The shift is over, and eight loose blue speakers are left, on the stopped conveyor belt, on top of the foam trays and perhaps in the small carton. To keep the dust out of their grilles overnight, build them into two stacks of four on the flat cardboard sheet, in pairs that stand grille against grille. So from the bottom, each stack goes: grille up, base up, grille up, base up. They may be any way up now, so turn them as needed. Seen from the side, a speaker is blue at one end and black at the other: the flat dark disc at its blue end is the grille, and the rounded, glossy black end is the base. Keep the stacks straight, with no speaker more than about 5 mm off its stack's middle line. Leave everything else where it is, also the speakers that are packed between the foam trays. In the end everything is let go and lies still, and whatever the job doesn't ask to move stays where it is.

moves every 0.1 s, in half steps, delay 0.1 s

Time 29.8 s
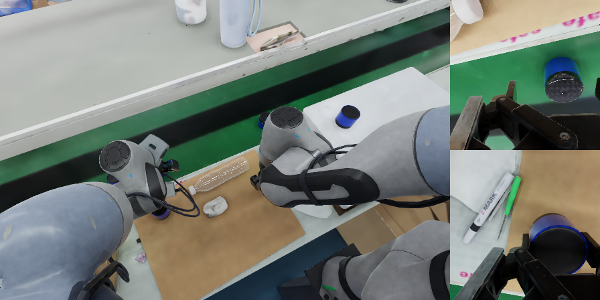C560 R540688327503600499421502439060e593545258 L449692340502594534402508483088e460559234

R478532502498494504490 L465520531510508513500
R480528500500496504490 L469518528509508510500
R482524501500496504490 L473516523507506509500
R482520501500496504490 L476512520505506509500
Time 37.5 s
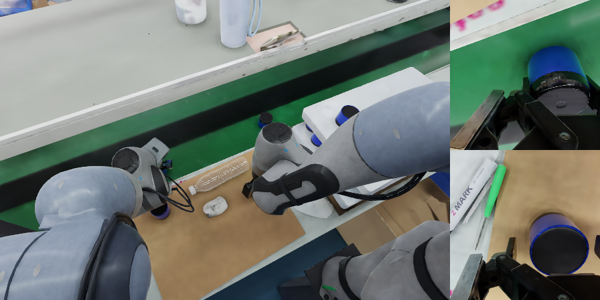C560 R536702327500600499423499436088e583548271 L441709353496591541401500489059e456573250

R504426526508510501500 L504454476500502500490
R510396543513518501500 L505434461
R517394563519526501500 L509422443501504498490
R523406575524530499500 L511418427
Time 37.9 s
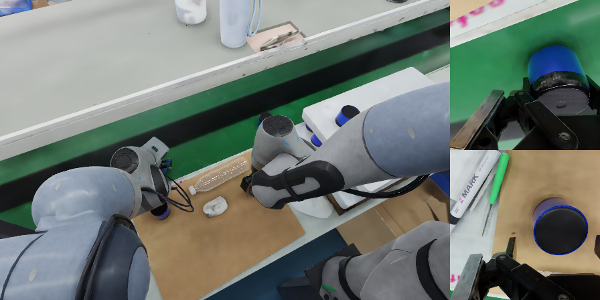C560 R534696332499600502420500440088e585548268 L441707352496591541401500490059e456571249

R525430569524530499500 L513426423498504495490
R525452571522532498500 L514430419498504495490
R520464578522532500500 L512434418498504495490
R516470582523530501500 L511438420498504495490
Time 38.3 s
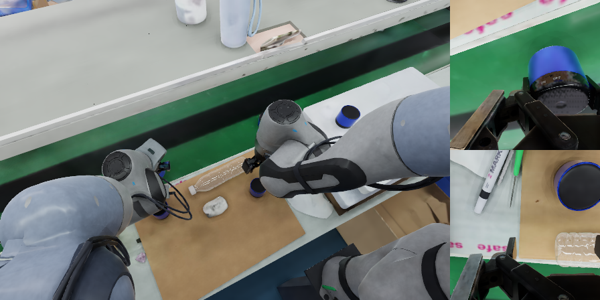C560 R537686344499599514412506453088e589546264 L442698346498591542400502491059e455564241

R513476590523530503500 L513438421497504497490
R511484593523530503500 L513438421497504497490
R508492596520532504500 L515438422495504496490
R508502601520532504500 L516438420495504496490
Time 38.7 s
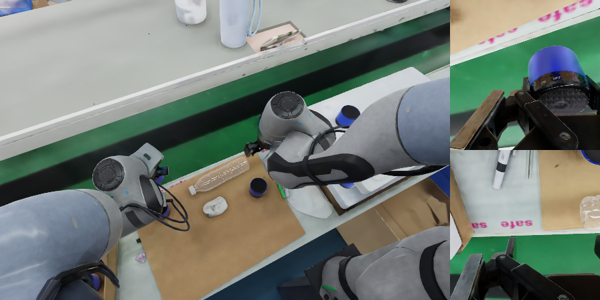C560 R540682357501597526406510468088e589547266 L443692338499591542400503492059e454558233

R507508603519530506500 L514438419495504496490
R508512605521530507500 L513440417497504497490
R515518606520530508500 L514444415
R519522605520532508500 L516446414
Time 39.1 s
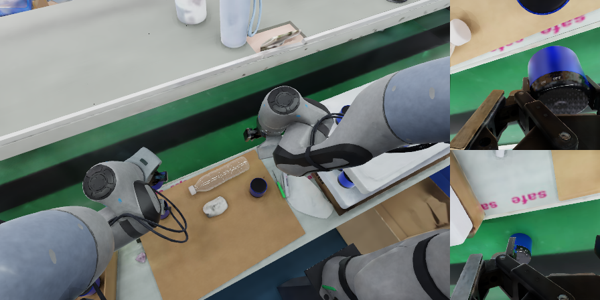C560 R541682371503593536402510484088e587549275 L445686330501591542400505493059e455553223

R520526604518532508500 L516448414497504501490
R521530602518532508500 L518456414497502503490
R519534601516532509500 L521462413498500506490
R517536594514532508500 L521468418497498507490
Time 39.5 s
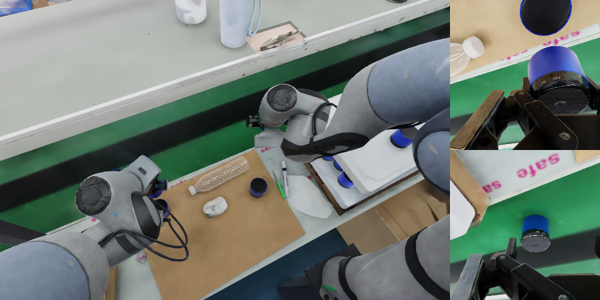C560 R545685385506590543400506501088e585553285 L447682321501591541400504494059e457549214

R508528570511522505500 L515474433498498506490
R503528555509516504500 L506488448
R501528544509512504500 L500500463
R504526538507512503500 L501510472
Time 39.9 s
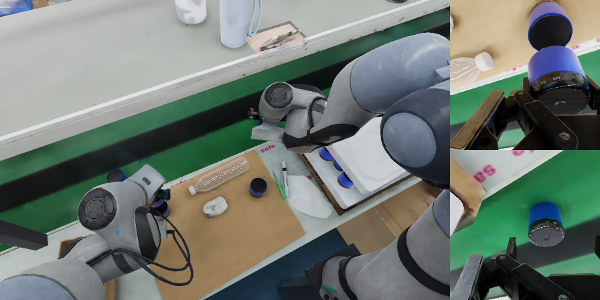C560 R548691395509589546401503514088e582558293 L449680314499592540400502494059e459547207

R505524535508510501500 L502512479
R502520531506508500500 L504512484501498503490
R500516526506506500500 L505512487
R501512524506504500500 L508512490
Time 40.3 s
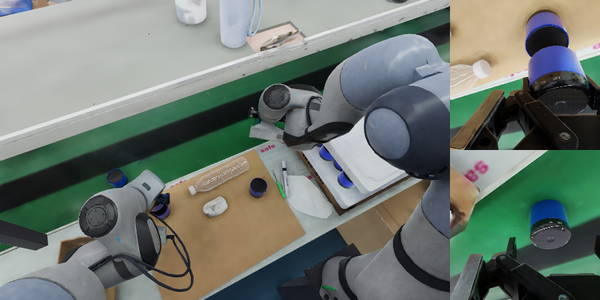C560 R549695399510588546402501519088e580561298 L449682312498591540400501494059e459547207

R502510522506504500500 L506514492
R502510520506504500500 L503514493
R502510520506504500500 L503514493
R499506517504504500500 L503510493
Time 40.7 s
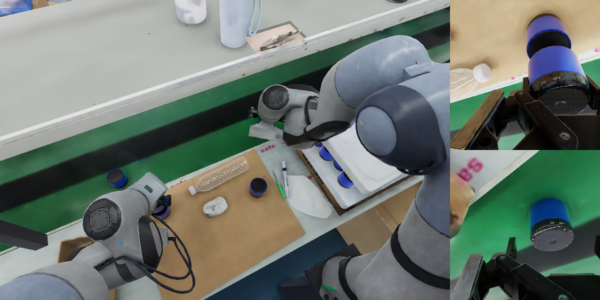C560 R549697401511588547402500521088e579563300 L449684311498591541400500494059e459548209

R499502513 L505506493
R498498510 L504502495
R500496506 L504500495
R500494506 L504498495
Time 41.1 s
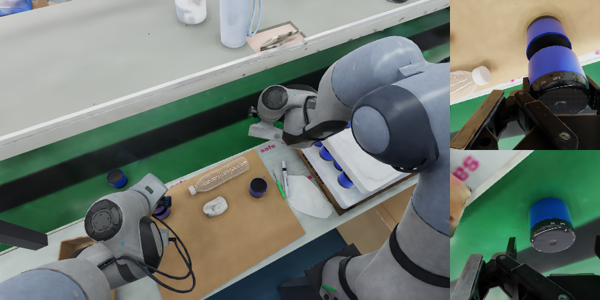C560 R549698402511588547402500522088e578564301 L449685311498591540400500494059e459548210

R500494504 L504498495
R500494504 L504498495
R500496504 L504498495
R500496504 L504498495
R500496504 L504498495
R500496504 L502498494
R500496504 L500498496
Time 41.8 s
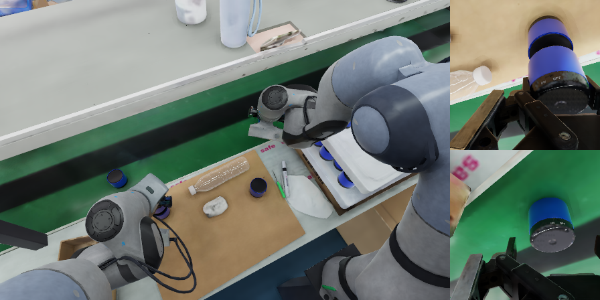C560 R549698403511587547403500522088e578564301 L450685311498591541400500494059e459548210

R498496504 L497498497
R498496504 L497496497
L498496499
L498496499
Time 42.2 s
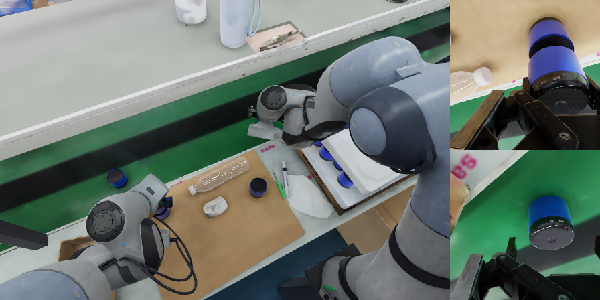C560 R549698403511587548403500523088e577564301 L450686311498591540400500493059e459548210

L498496499
L498496499
L498496499
L498496499
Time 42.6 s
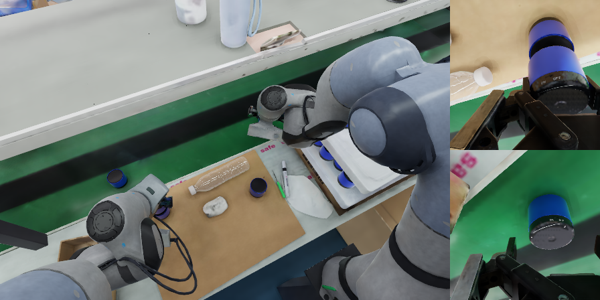C560 R549698403512587548403500523088e577564301 L450686311498591540400500493059e459548210

L498496499
L499496497
L501496498
L501496498
L501496498
L501496498
R499506502 L501500498
R500512504 L501502498
R500514504 L501504498
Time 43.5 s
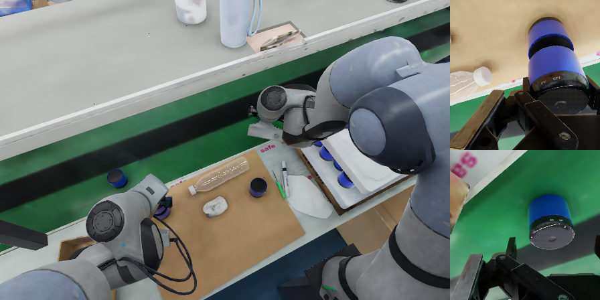C560 R549698403512587548403500523088e577564301 L450686311498591541400500493059e459548210

R501516507 L500508500
R501518509 L500510500
R501516509 L500512500
R500516511 L499514502
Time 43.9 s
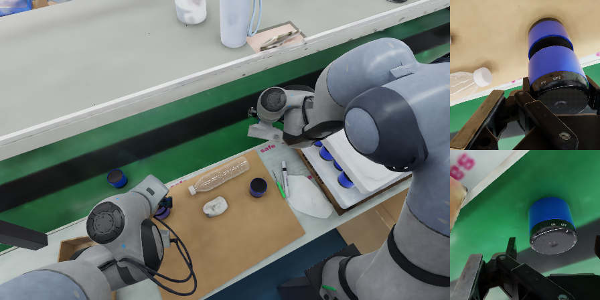C560 R550700404511587548403500523088e576565303 L450686310497591541400500493059e459548210

R500516511 L499516502
R501512509 L498518504
R501514509 L500520504
R500514511 L500524504
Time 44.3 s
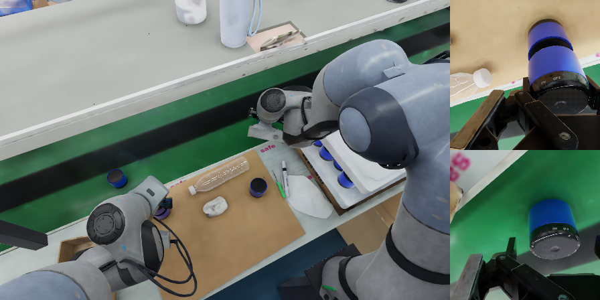C560 R550703405511587548403500523088e576567304 L450686310497591541400500493059e459548210

R501512509 L500524504
R500514511 L500524504
R500514511 L500524506
R501514509 L500524506
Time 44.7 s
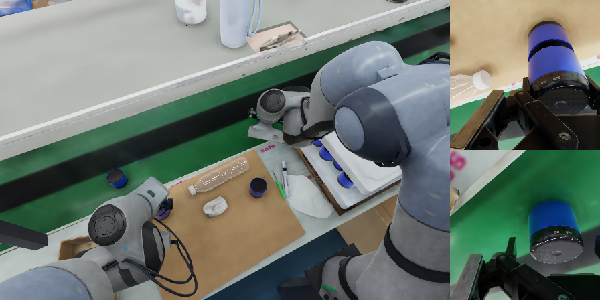C560 R550705406511587548403500523088e575569306 L450687310497591541400500493059e458548211

R500514511 L500524506
R500514511 L500524506
R499512508 L500524506
R500508506 L500520506
